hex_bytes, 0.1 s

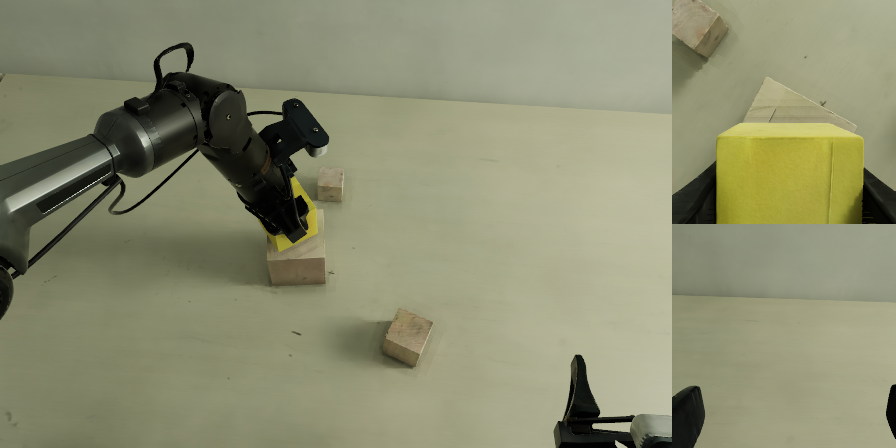R 286 503 160, 14 22 97, 99 -8 -13, 100. L -63 561 394, 27 95 15, 51 -1 -86, 59. Camera 702, 0 83 55, 100 0 0

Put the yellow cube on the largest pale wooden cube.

80080080080080080000082880482D800800800CF4
